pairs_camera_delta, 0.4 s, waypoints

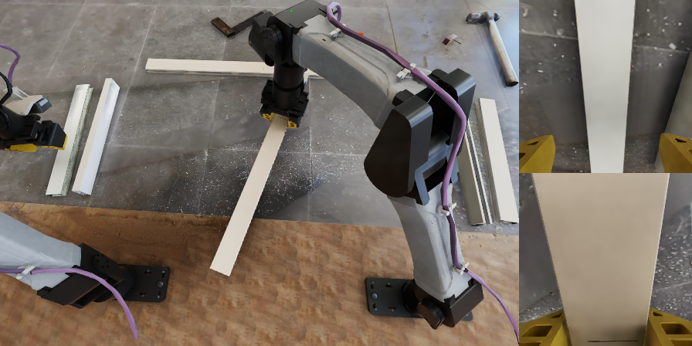R 55 -133 577, 0 37 93, 93 33 -13, 40. L -528 -67 572, 2 38 92, 100 -8 1, 65. Camera 566, -3 -37 -93

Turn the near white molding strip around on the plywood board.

R: position x=-2 y=+6 z=-10 rotation rx=-0.6 ry=-8.0 rz=-23.1 grip=-21 | L: grip=+1
